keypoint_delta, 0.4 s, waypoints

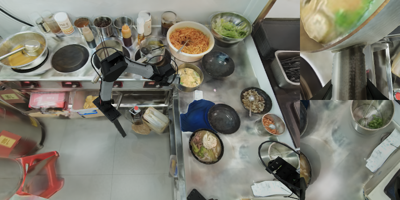R 509 652 10, 34 88 33, 72 -1 -70, 98. L 127 904 601, 40 80 45, -6 52 -85, 32. Camera 965, 0 90 44, 100 0 0

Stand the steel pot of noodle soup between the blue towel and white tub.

R500500500 L501508497508477534503509480
